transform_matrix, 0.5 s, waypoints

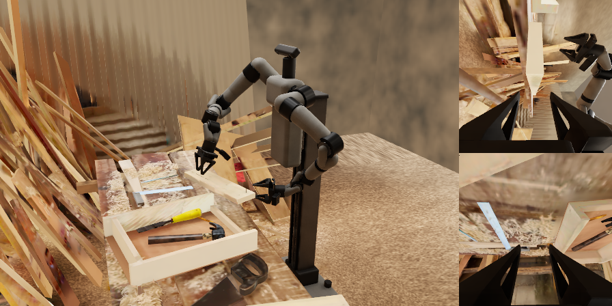R 440 93 143, 37 5 -93, -8 100 3, 49. L 192 112 14, 92 -39 0, 0 0 100, 55. Camera 927 1757 852, -33 -88 -34, -94 35 0
right matrix: -0.924 -0.082 0.373 0.440 -0.067 0.996 0.055 0.093 -0.376 0.026 -0.926 0.143; gripper: 0.049
left matrix: 0.395 -0.004 0.919 0.192 0.919 0.002 -0.395 0.112 0.000 1.000 0.004 0.014; gripper: 0.055

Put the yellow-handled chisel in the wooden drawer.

right matrix: -0.896 -0.130 0.424 0.469 -0.103 0.991 0.086 0.205 -0.432 0.034 -0.901 0.123; gripper: 0.050
left matrix: 0.395 -0.003 0.919 0.192 0.919 0.003 -0.395 0.112 -0.001 1.000 0.004 0.014; gripper: 0.056
